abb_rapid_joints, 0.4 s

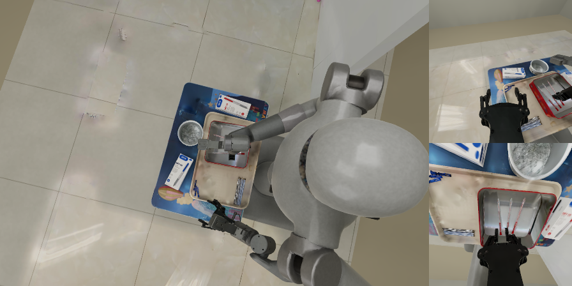R joints -8 6 -35 -97 81 66 -79, 221 -49 78, 2 1 -100, 24 -97 0, 20. L joints 59 19 2 -128 -11 12 2, 252 215 218, 81 -13 -57, -16 -99 1, 70. Camera 265 95 1348, 3 -12 -99, -96 -27 1
T_ROB_R: MoveAbsJ [-8.1,5.6,-34.8,-97.1,80.8,66.4,-79.5], vmax, fine, tool0;
T_ROB_R: g_MoveTo 20.0;
T_ROB_L: MoveAbsJ [59.3,19.4,1.6,-127.9,-11.1,12.0,2.3], vmax, fine, tool0;
T_ROB_L: g_MoveTo 70.4;

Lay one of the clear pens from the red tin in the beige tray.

T_ROB_R: MoveAbsJ [-7.9,3.9,-34.3,-95.2,80.0,67.1,-79.5], vmax, fine, tool0;
